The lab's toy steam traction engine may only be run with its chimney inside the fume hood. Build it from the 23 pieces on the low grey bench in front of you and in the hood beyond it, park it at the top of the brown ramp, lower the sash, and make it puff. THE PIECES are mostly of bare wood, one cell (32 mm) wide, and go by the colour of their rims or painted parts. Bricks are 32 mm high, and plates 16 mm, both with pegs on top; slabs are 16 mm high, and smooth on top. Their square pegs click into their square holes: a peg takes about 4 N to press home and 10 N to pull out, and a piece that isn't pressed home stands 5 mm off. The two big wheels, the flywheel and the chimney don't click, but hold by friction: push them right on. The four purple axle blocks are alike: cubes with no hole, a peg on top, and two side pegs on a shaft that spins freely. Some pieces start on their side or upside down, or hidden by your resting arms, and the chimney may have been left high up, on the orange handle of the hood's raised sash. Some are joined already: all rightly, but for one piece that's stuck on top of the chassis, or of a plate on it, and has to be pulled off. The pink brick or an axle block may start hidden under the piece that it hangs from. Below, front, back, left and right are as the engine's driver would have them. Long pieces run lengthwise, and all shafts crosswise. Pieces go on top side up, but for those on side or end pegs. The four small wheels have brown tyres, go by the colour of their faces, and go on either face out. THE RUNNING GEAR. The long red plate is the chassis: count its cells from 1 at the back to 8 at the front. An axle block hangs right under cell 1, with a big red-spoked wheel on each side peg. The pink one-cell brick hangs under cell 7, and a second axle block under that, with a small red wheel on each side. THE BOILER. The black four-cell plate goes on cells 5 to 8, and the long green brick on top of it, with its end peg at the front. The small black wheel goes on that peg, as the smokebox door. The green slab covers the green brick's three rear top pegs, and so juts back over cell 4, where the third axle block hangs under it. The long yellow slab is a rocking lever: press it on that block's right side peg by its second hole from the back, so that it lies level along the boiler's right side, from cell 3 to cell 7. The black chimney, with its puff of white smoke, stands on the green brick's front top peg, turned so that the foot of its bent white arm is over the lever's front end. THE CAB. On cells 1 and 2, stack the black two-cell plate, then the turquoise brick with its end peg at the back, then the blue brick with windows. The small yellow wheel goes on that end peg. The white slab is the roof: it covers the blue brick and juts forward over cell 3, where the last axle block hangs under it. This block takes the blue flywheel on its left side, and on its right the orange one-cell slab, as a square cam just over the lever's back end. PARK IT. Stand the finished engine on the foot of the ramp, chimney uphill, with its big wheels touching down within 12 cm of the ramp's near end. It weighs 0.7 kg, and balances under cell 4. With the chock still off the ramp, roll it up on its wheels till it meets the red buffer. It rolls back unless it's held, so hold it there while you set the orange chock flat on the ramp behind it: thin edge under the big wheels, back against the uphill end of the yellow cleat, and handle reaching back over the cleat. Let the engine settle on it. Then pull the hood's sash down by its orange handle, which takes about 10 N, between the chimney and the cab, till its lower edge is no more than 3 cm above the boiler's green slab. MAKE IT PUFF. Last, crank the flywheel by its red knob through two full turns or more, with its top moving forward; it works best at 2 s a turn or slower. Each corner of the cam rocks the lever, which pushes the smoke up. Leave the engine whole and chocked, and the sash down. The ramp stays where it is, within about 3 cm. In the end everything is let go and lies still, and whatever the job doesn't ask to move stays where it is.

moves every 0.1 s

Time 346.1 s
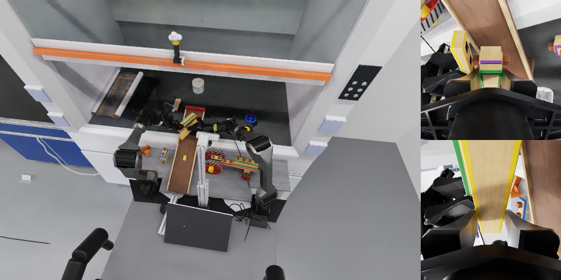C554 R473746440405529509527595487031 L462745446560572534429528565031

R499501501
R499502501
R499503501
R499503500
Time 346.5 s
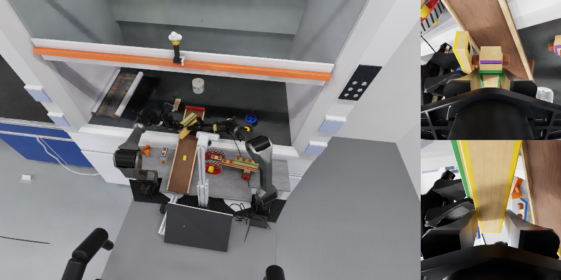C554 R473747440405528510527595486031 L462745446560572534429528565031

R499503500
hold
R499502500
R499502501
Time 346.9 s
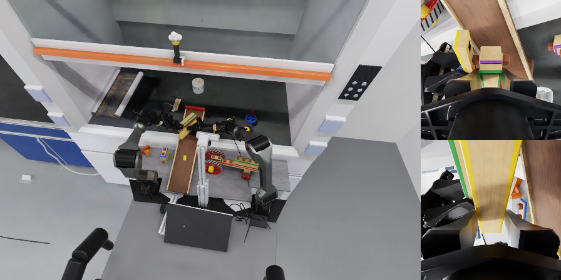C554 R472747440405528510526595486031 L462745447560573534429528565031

R499502501
R499502501
R498502502
R498502502
